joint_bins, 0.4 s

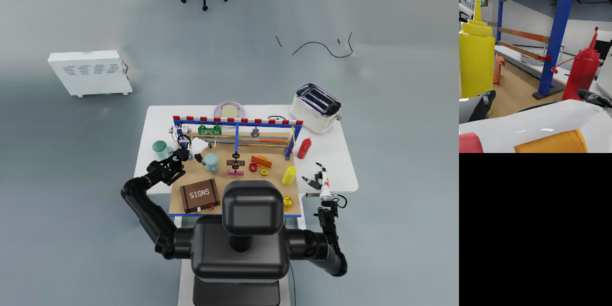R joints -6 -21 87 75 -73 -8 15, 440 -378 102, 69 73 4, 71 -68 18, 95, tips -47 91 189, -47 207 191, -51 123 149, -71 125 142, -93 128 136. L joints -73 40 4 -77 86 3 5, 498 168 123, -11 -48 -87, 97 -25 1, 89, tips -1 111 174, -4 221 178, 17 140 131, 32 150 122, 53 158 115. Camera -172 33 1299, 51 1 -86, 3 -100 0

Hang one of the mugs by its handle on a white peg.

128 128 128 128 128 128 128 255 128 128 128 128 128 128 128 128 128 128 128 128 128 128 128 128 126 127 132 126 126 125 254 128 128 128 128 128 128 128 128 128 128 128 128 128 128 128
